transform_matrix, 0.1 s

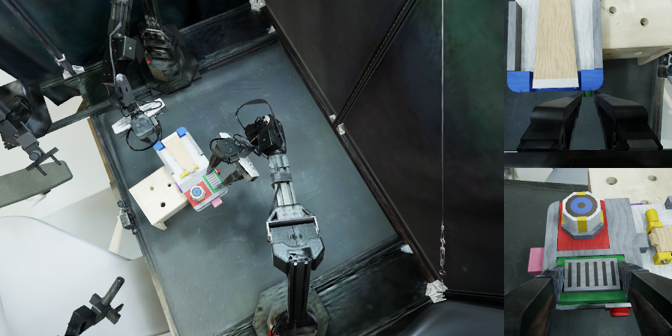R -26 -37 174, -85 -15 -50, -16 99 -2, 43. L -131 153 146, 6 -48 -88, -99 -14 0, 13. Camera -40 -298 1037, 13 27 -95, 90 -44 0
right matrix: -0.497 -0.162 -0.853 -0.026 -0.067 0.987 -0.149 -0.037 0.865 -0.017 -0.501 0.174; gripper: 0.043
left matrix: 0.121 -0.991 0.062 -0.131 -0.869 -0.136 -0.476 0.153 0.480 0.004 -0.877 0.146; gripper: 0.013

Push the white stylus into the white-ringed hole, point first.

right matrix: -0.497 -0.161 -0.853 -0.026 -0.067 0.987 -0.148 -0.037 0.865 -0.016 -0.501 0.174; gripper: 0.000
left matrix: 0.121 -0.991 0.064 -0.130 -0.869 -0.137 -0.476 0.152 0.481 0.002 -0.877 0.147; gripper: 0.026
